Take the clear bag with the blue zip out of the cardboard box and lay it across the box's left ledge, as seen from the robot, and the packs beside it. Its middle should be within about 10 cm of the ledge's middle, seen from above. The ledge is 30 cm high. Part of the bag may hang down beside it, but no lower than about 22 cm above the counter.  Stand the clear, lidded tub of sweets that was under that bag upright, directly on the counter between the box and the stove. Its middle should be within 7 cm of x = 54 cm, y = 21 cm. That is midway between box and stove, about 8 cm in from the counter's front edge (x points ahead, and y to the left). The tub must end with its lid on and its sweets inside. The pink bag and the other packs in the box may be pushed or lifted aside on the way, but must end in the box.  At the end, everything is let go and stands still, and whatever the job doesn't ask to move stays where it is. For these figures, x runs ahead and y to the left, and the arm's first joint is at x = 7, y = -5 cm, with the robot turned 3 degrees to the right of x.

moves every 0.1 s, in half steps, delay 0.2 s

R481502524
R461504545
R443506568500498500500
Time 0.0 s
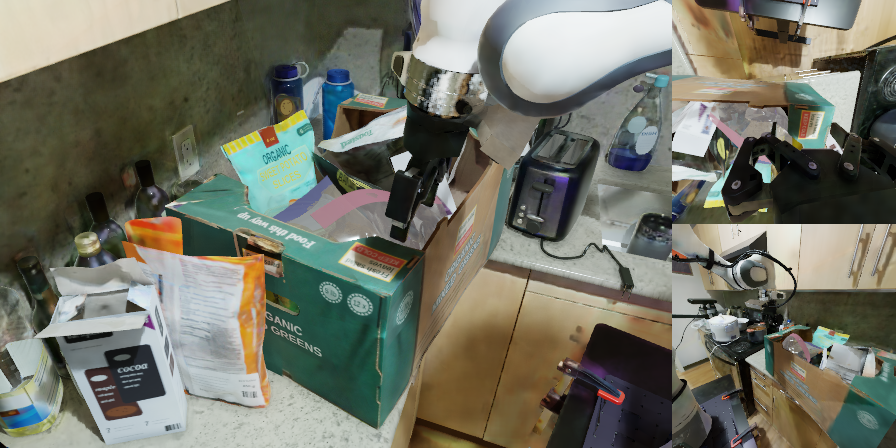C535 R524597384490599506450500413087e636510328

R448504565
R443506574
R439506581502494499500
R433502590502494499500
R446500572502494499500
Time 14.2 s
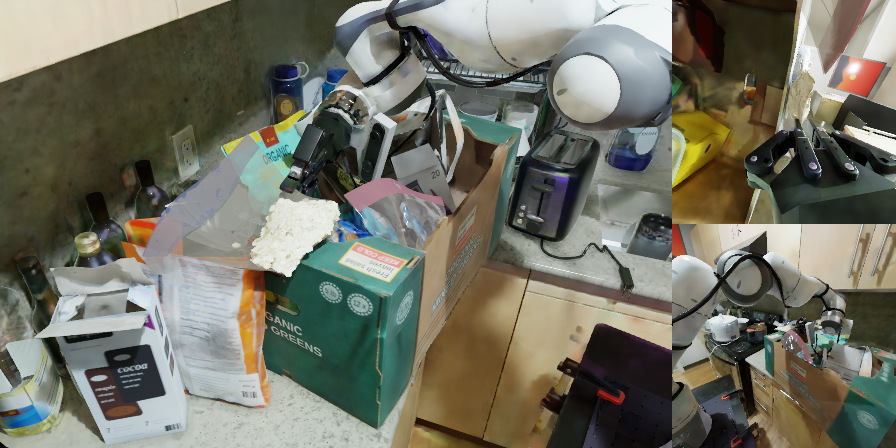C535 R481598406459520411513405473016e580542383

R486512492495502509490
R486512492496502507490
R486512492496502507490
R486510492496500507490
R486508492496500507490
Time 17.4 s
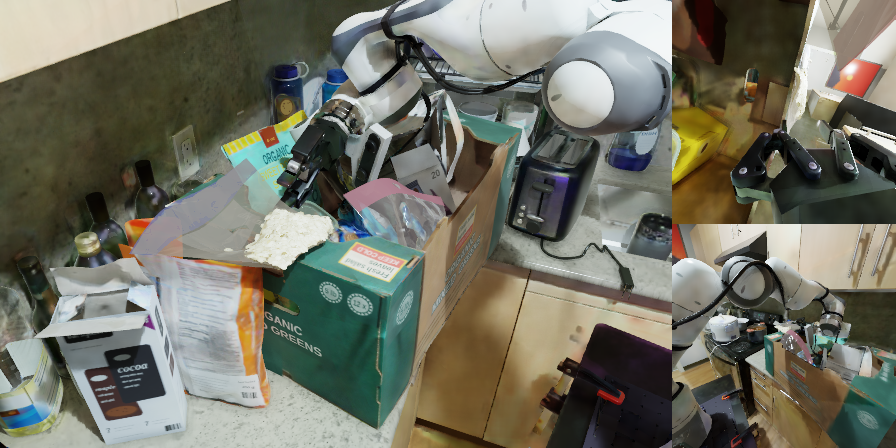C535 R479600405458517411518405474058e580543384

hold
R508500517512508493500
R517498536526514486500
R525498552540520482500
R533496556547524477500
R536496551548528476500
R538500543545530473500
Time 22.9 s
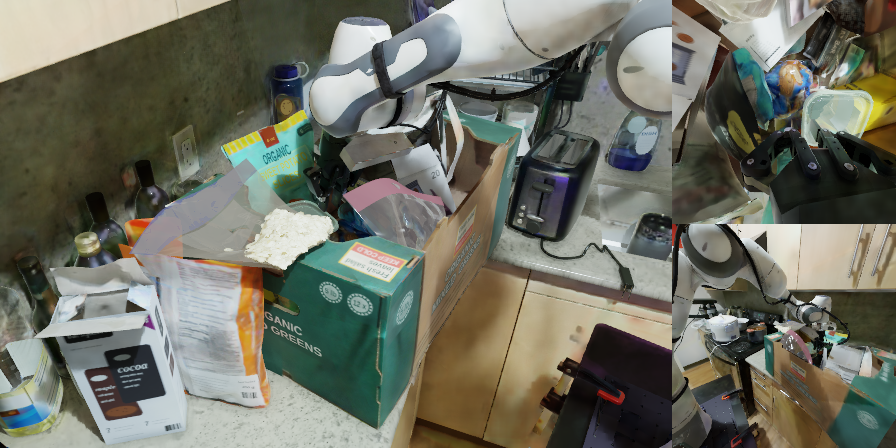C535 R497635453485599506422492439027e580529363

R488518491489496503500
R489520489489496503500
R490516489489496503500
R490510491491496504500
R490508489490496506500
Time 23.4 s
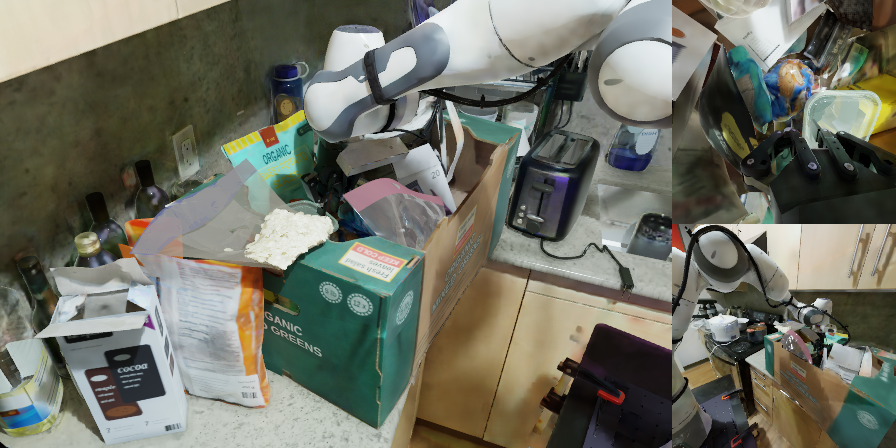C535 R496638454486599505422492438027e578531365

R491506487490496506500
R491506487490496506500
R493506488491496504500
R495506488491496504500
R496506493495498503500
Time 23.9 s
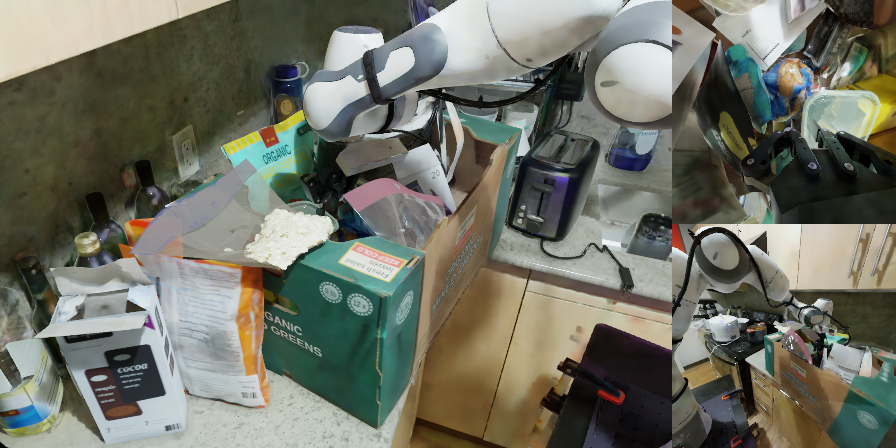C535 R495638453485599503422490438027e578532365

R497506495
R499504496
R499504496
R499504498
R499504498
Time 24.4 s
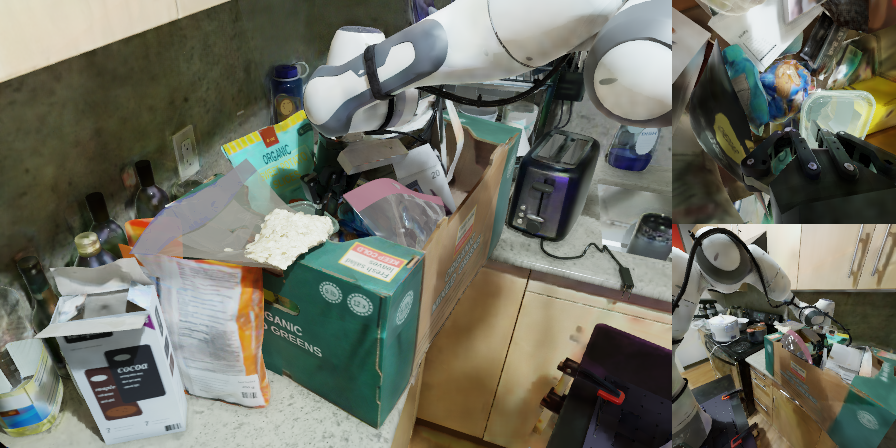C535 R495638452483599500423487437027e578532366

R501504498
R501504498
R501504498
R501504498
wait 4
R501502498501500498472
R501502498501500498472
R501502498501500498476
R502502501501500498486
R502502501501500498493
R502502501501500498493
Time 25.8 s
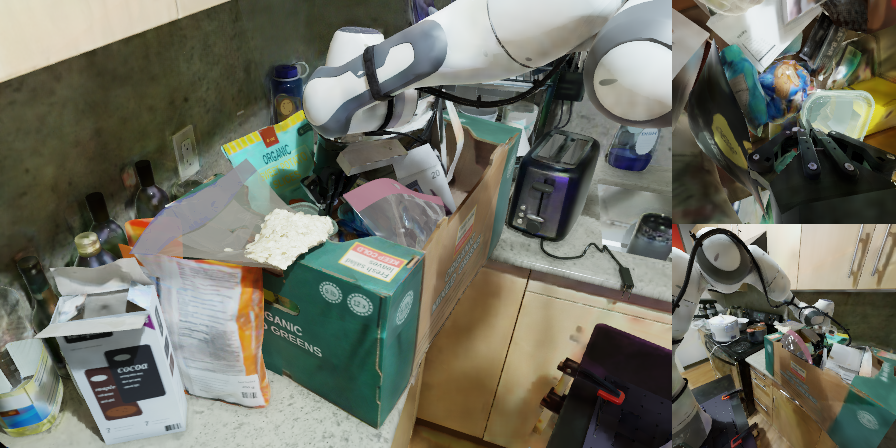C535 R495639452483599500423487437007e578532366

R502502501501500498493
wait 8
R505468503504502499493
R509436506507502498493
R514404508511502497493
R520374511515502498493
R535344509515504500493
R539364508511504499493
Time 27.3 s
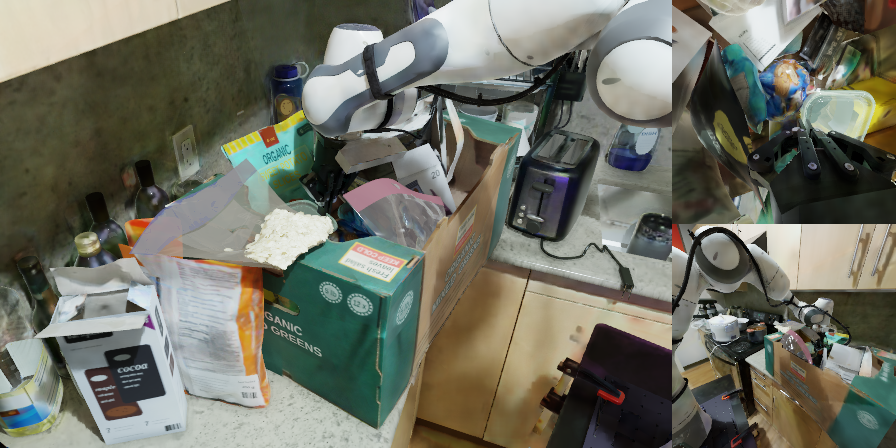C535 R494634452484599503424490436006e579530365

R552358506510506501493
R568352502512506501493
R582338495514506504493
R572366492510504503493
R577360483509504505493
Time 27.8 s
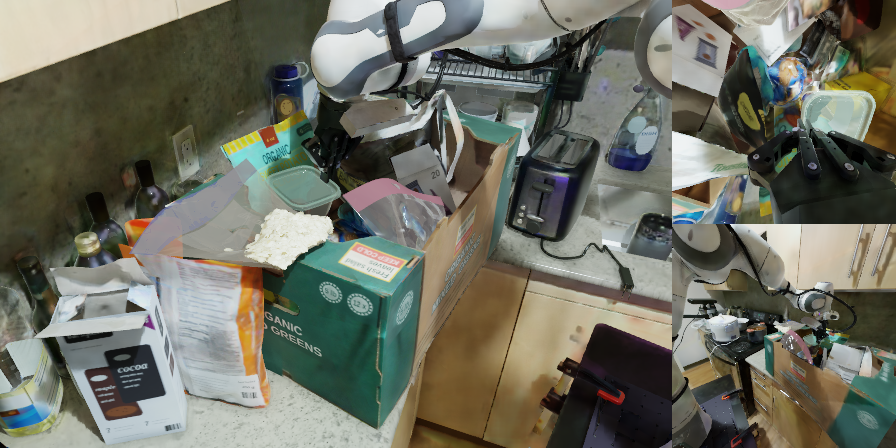C535 R497614454484598510423494436006e587523360

R583358477509504505493
R587350461506512500493
R574380462502512499493
R577376452501518498493
R579376444500524494493
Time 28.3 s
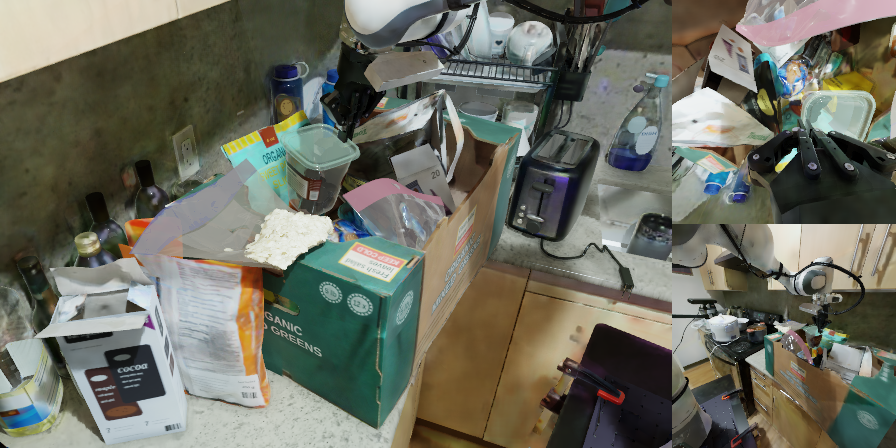C535 R506593451483597514422495437006e600516355

R585364436500528492493
R572388449502522494493
R569388442502524494493
R571392436500526494493
R568404425500528492493
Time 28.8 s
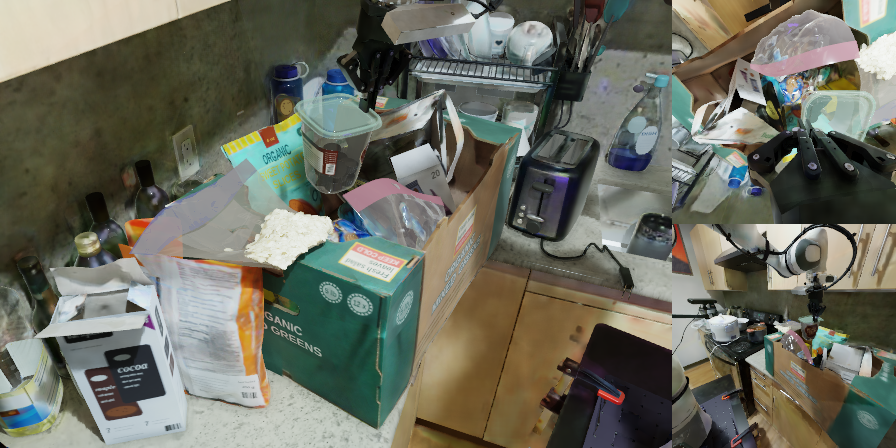C535 R514576440488598514416497446006e611512349

R563410419500528494493
R557422424499526496493
R556438424499526496493
R554452421499526496493
R554462415499526496493
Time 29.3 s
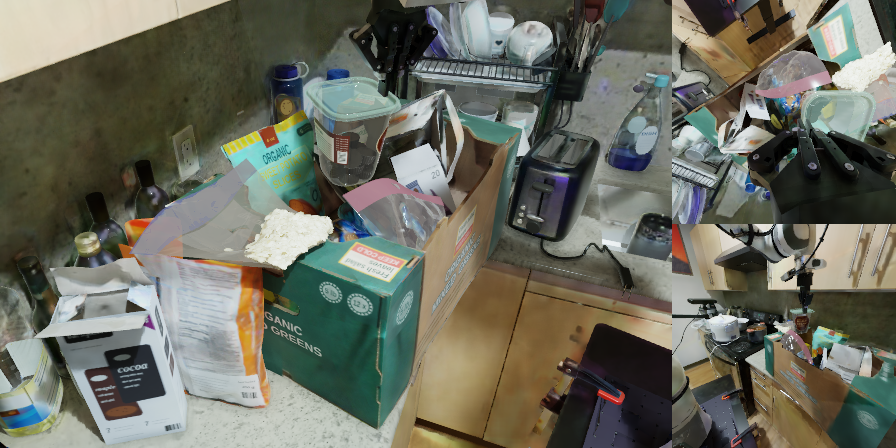C535 R519566424494599511409499458006e620510345

R549468441503520497493
R548470438502520499493
R547472434501522498493
R546474421499524496493
R543474441501518498493
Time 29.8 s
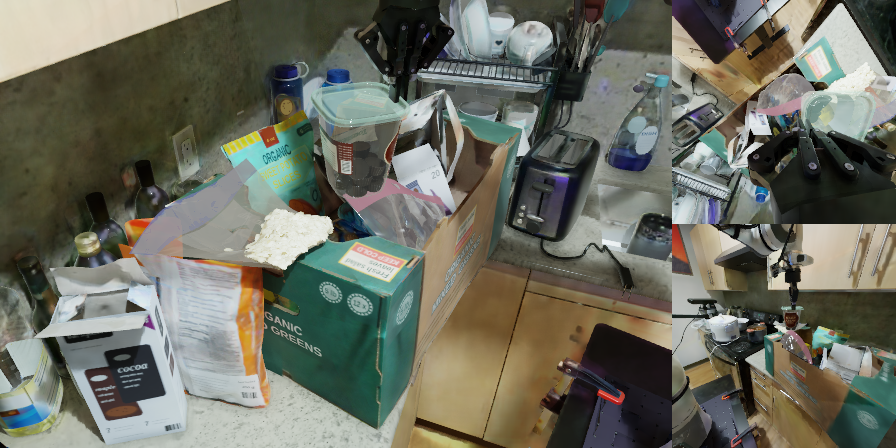C535 R522564409498600508405500468006e625510342

R535476439502516499493
R530478434502516501493
R525480422502518501493
R517484413502516501493
R509486411502514501493
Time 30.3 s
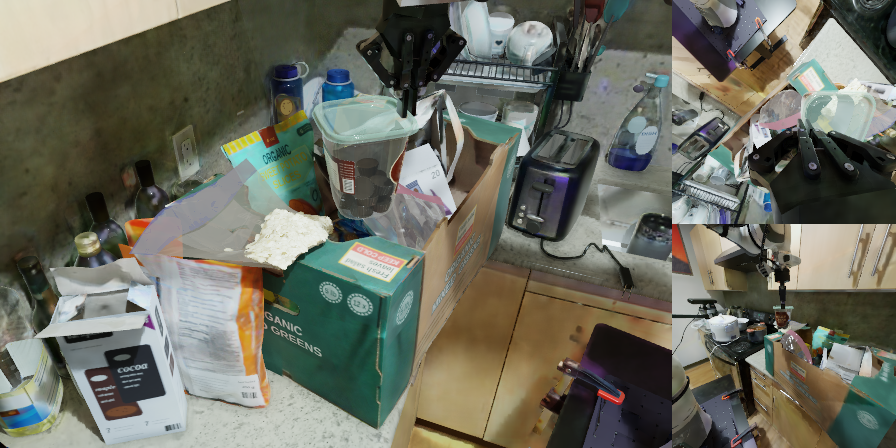C535 R522563395501600506403503475006e628509340

R505488412499514502493
R512486441499512502493
R507486444499512502493
R503488441499512502493
R494490428499512502493
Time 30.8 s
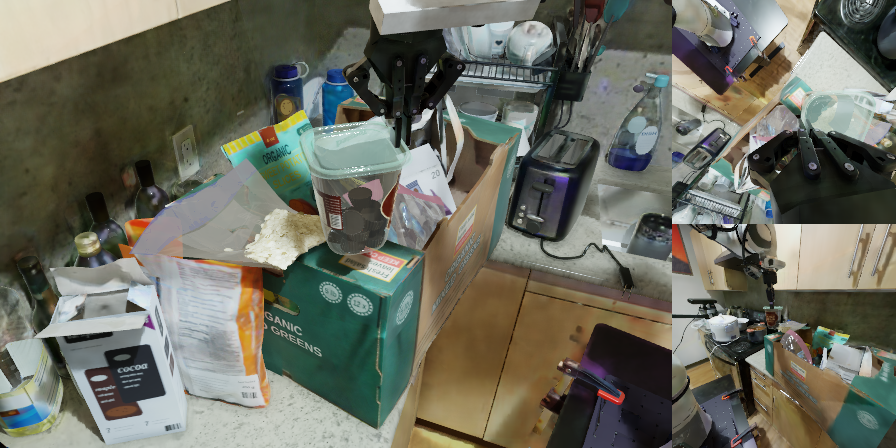C535 R518565379503600506402504478006e629509337

R500488446501512502493
R494490445501512502493
R488492443499512502493
R482496435499512502493
R477508432499512502493
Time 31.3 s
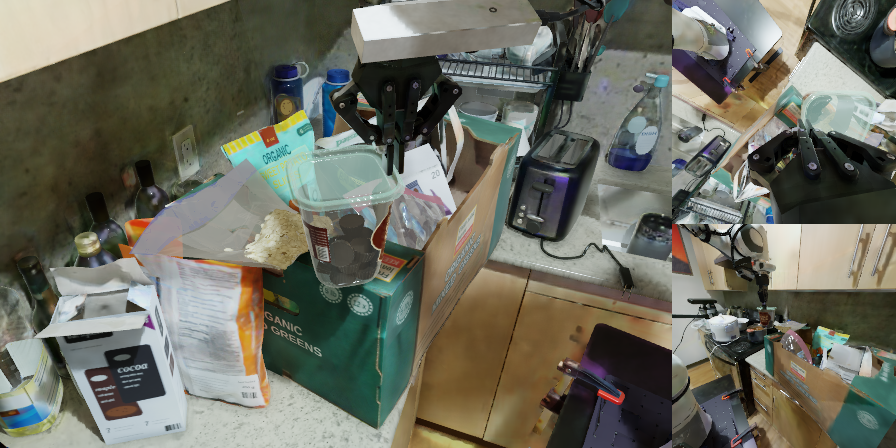C535 R515567365504600505402504481006e628509336

R474518433501514502493
R477518448501514504493
R480532457501512504493
R482544466500510506493
R488540476500508506493
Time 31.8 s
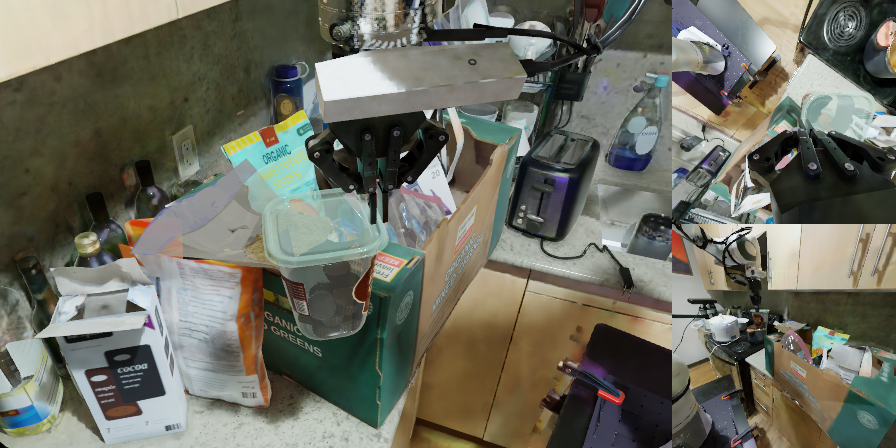C535 R509574351505600504401506484006e625509335

R493550486501508504493
R498558491501508504493
R499562496502508507493
R500568500502508507493
R503572503502506507493
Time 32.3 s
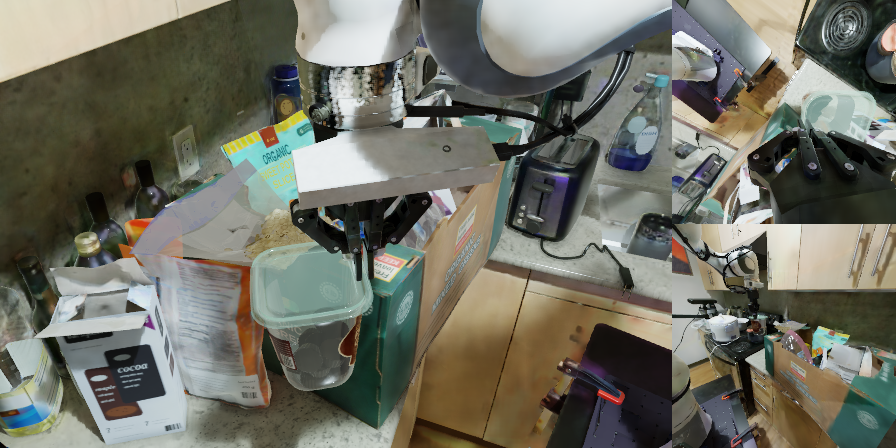C535 R506588345506600504401506485006e622509335

R505574505502506507493
R504548509502506507493
R504548509503506505493
R502550509502506507493
R500562508502506507493
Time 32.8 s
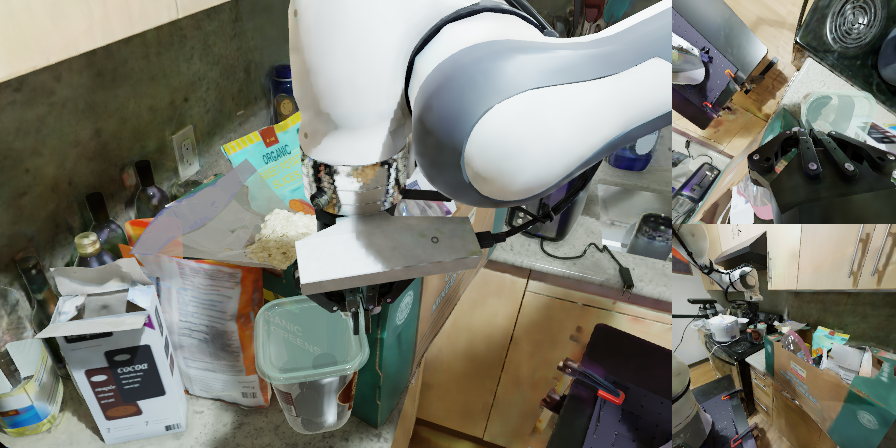C535 R506604344506600504401506485006e619509335

R499546510503506505493
R499550510503506505493
R497552512503506505493
R495564511505506505493
R496546514505506505493
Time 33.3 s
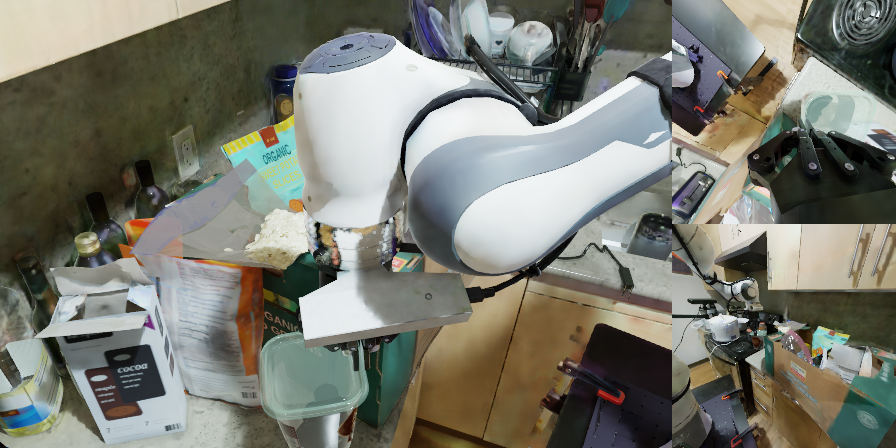C535 R506618343505600503401506485006e615510336

R496550514505506505493
R493552517505504505493
R493562517505504505493
R495546519507504506493
R493542519507504506493
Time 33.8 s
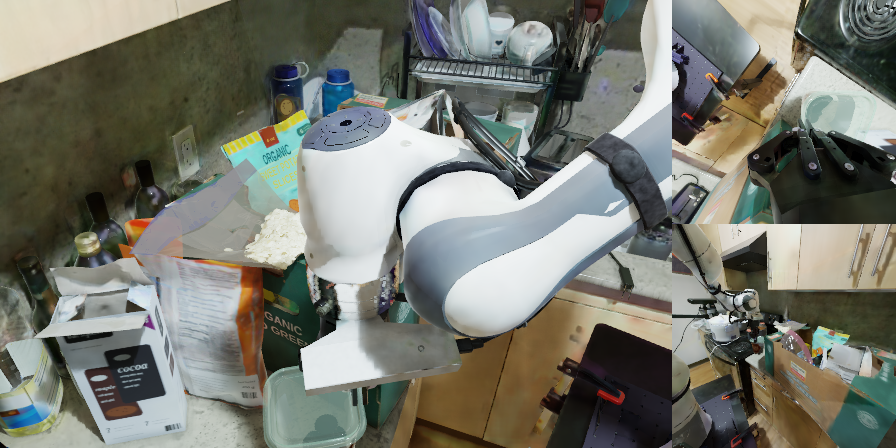C535 R506633342505600502401506486006e609511336

R492536521507504506493
R492530521507504506493
R492526521507502506493
R492518523507502506493
R492506523507502506493
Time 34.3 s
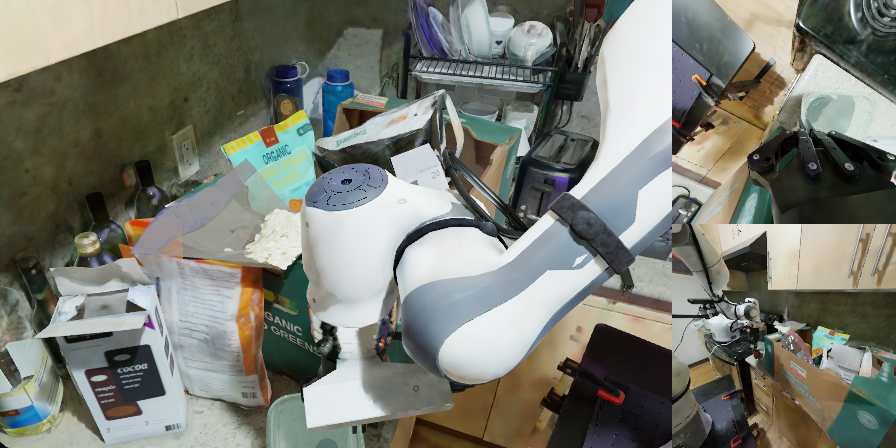C535 R506645341505600501401505487006e602513337

R492500523507502504493
R494496523507502506493
R492496523507504506493
R492496523507504506493
R494500523507502504493
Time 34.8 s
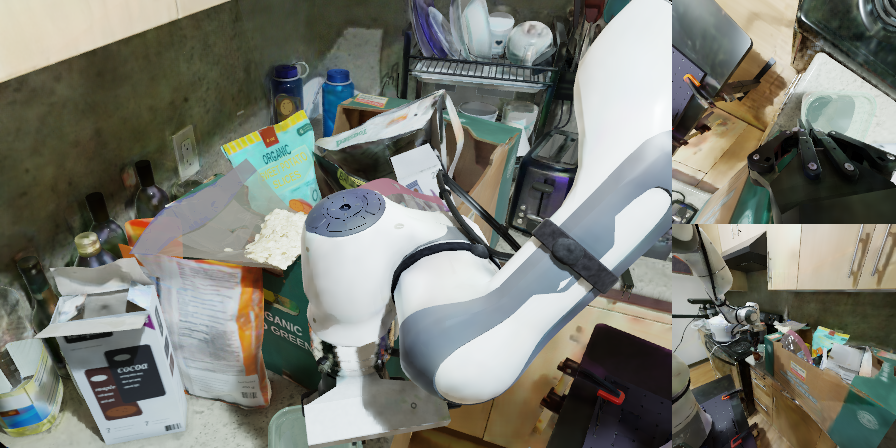C535 R506649341505600501401505487006e599514338

R496502524507502504493
R496500522507502504493
R498500522507502504493
R498498522505502503494
R498498522505504503494
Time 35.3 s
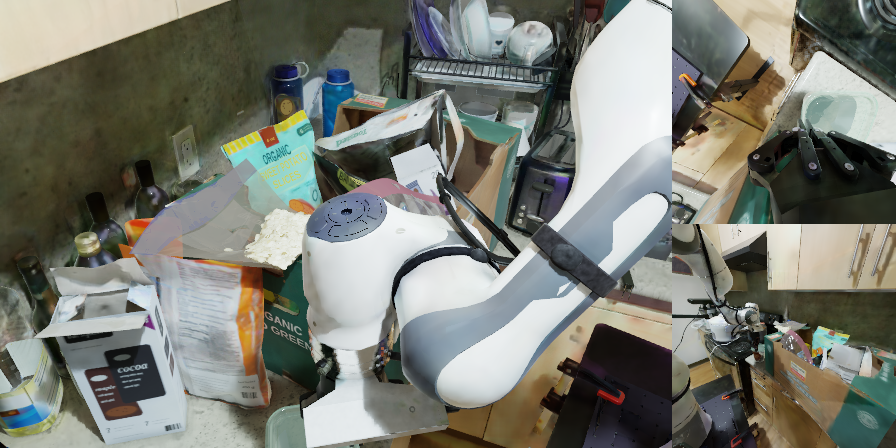C535 R506650341504600502401505487006e598514338

R498498522505504503494
R500498523505504503493
R501498521
R502498515
R504496509
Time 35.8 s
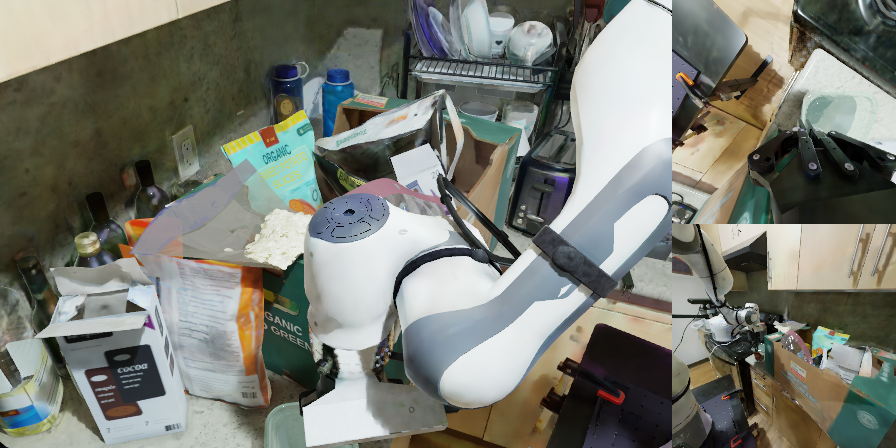C535 R505650342503600504401503488006e598514338

R503496505
R504496501
R504496501
R504496501
R504496501
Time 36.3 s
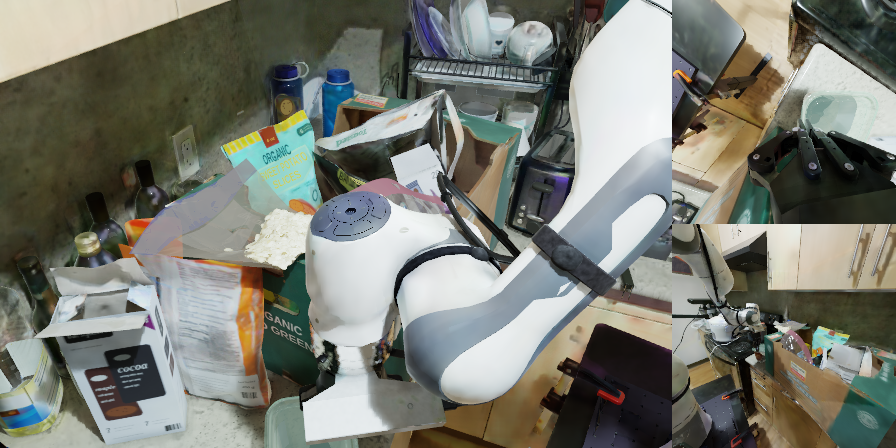C535 R505650344503600505401503489006e598514338

R504496501
R504496499
R504496499
R502496499
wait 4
R499498498500498500516
R499498498500498500516
R499498498500498500515
R499500498501498498505
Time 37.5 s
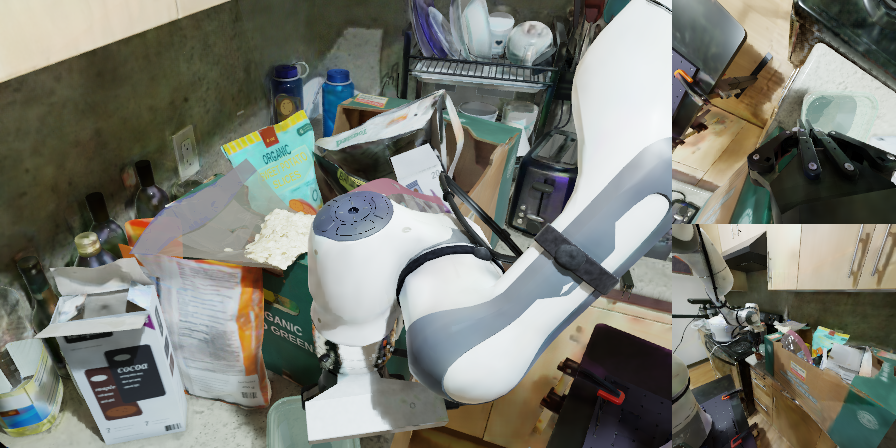C535 R506650344503600505401503488016e599514338

hold
hold
hold
hold
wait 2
R496498499
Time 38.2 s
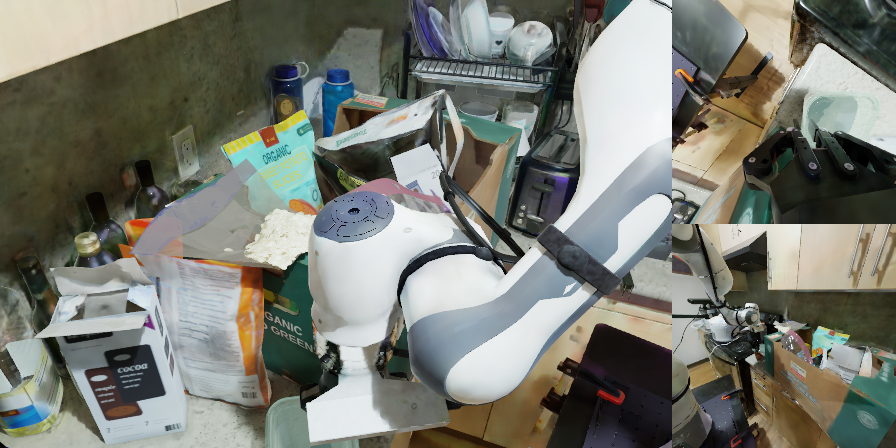C535 R506650344503600505401504488021e599514338

R496474499
R496448499
R503416495
R513394491
R525378484497500503508
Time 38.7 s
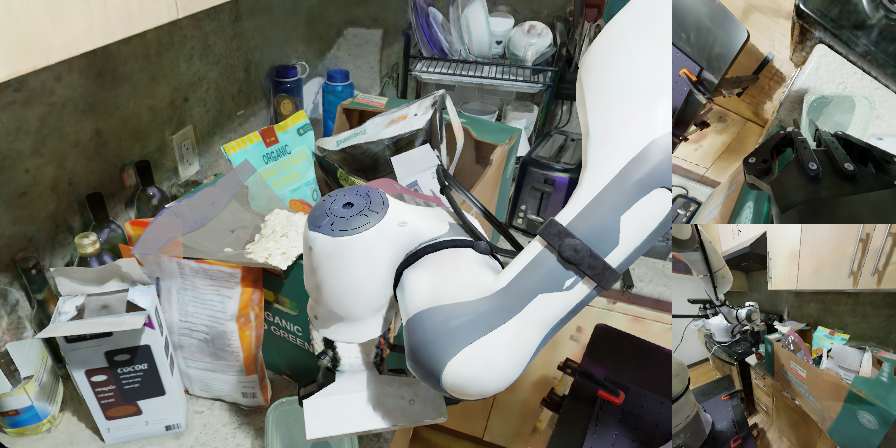C535 R505646344504600506401505488021e602513338

R533372476495500503508
R528408479495500503506
R519446482495500503500
R512482487493500502500
R507504489492502500500
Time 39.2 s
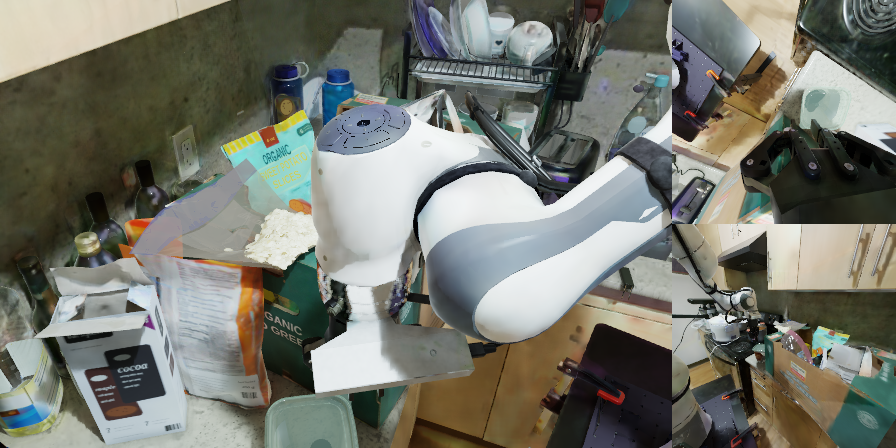C535 R509625342503600508401504488029e614510335

R507510489492502500500
R505510491494500500500
R503508495
R501504498
hold
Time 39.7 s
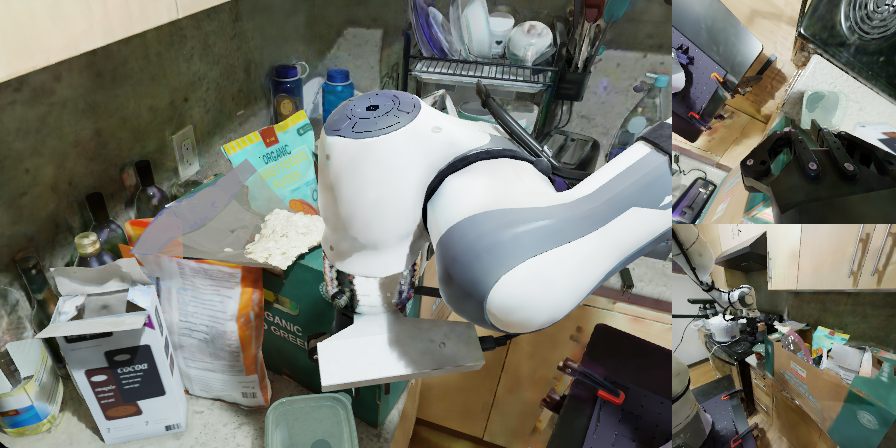C535 R510626341504600506401505488029e616510335

R496500501
R495500503
R497500503
hold
hold
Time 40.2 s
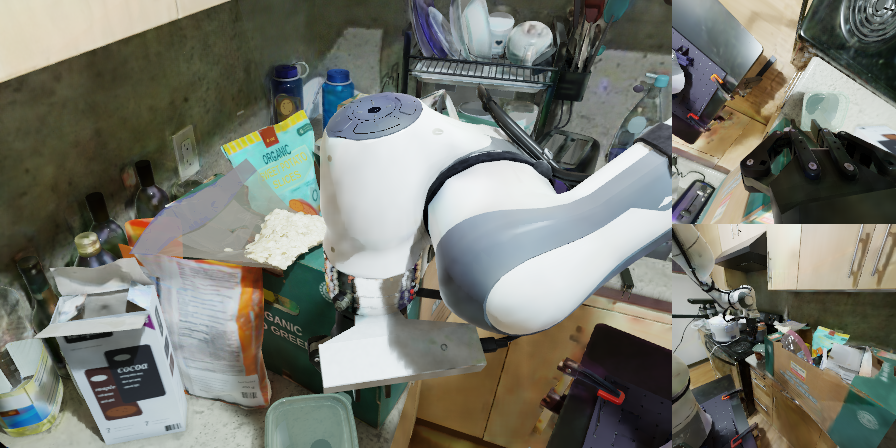C535 R510626341503600505401504488029e616510335

hold
hold
hold
hold
hold
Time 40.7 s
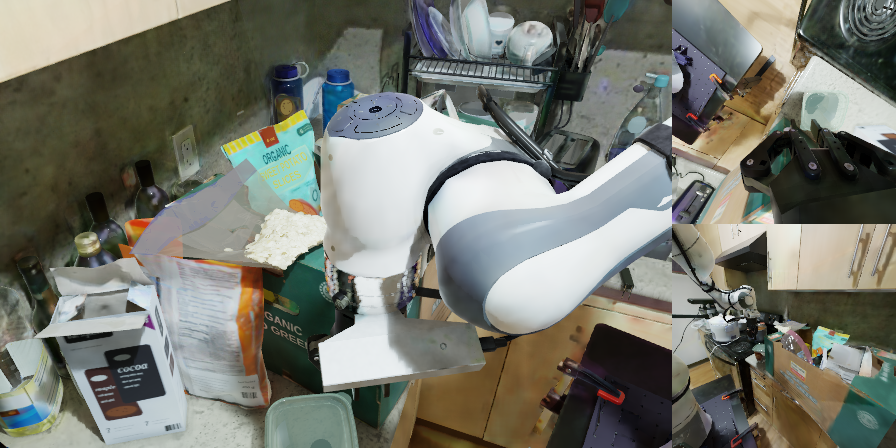C535 R510626341503600505401504488029e616510335

hold
hold
hold
hold
hold
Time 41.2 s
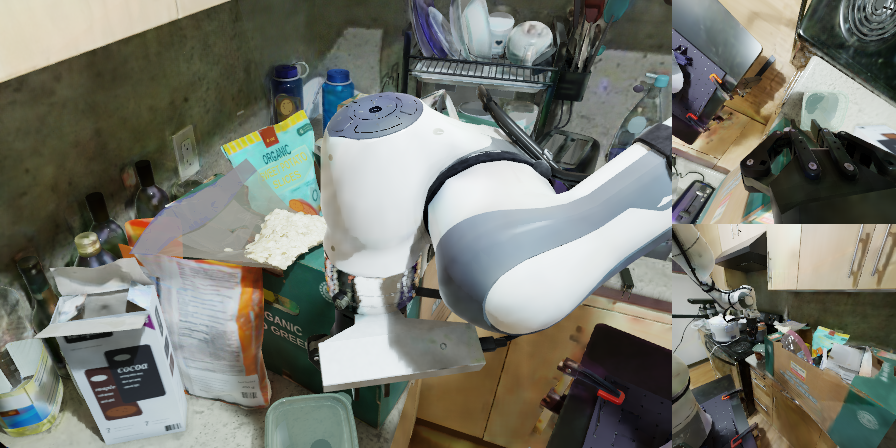C535 R510626341503600505401504488029e616510335

hold
hold
hold
hold
hold
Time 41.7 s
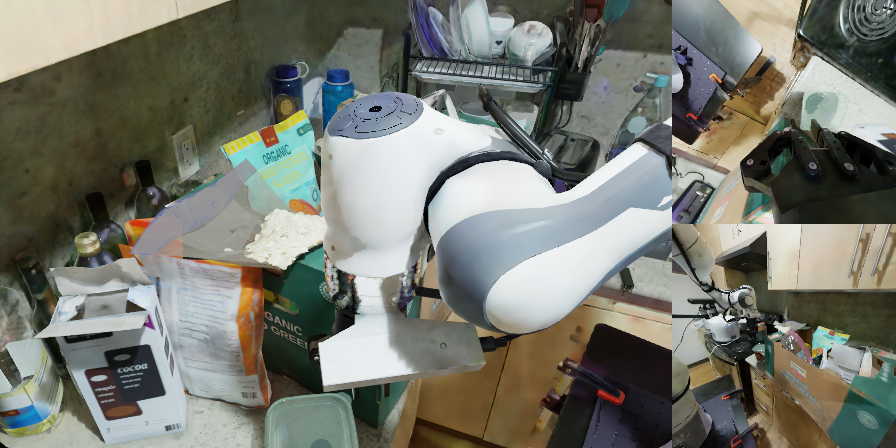C535 R510626341503600505401504488029e616510335

done
